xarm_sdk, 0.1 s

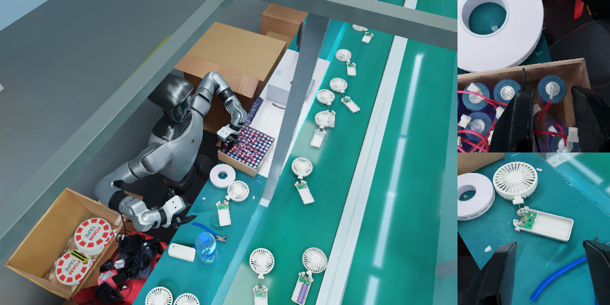R 147 -194 187, 47 69 -54, 81 -59 -4, 42. L 94 156 71, -15 -57 -81, -97 26 0, 23. Camera 433 -469 1128, -25 49 -84, 89 45 0
right.set_servo_cartesian([146.8, -194.3, 187.1, -175.5, -56.9, 50.2])
right.set_gripper_position(442)
left.set_servo_cartesian([93.7, 155.6, 70.7, -179.9, -36.3, -105.0])
left.set_gripper_position(238)

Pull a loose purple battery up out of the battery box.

right.set_servo_cartesian([146.8, -194.2, 187.1, -175.3, -57.0, 50.0])
right.set_gripper_position(434)
left.set_servo_cartesian([92.4, 151.6, 67.0, -180.6, -36.5, -104.5])
left.set_gripper_position(233)
